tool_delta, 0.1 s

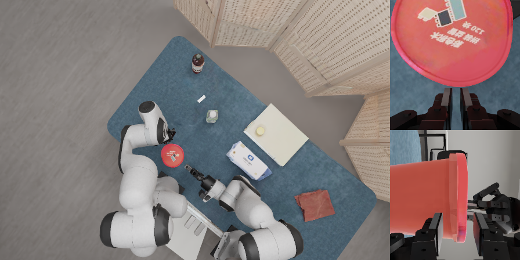R -32 1314 -140, -79 -2 61, 2 -100 -1, 28. L -144 1295 0, 15 89 -42, -94 0 -34, 9. Camera 1433, 0 100 4, 100 0 0

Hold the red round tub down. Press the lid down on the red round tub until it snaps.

R500500500500500500501 L501500484500500500501
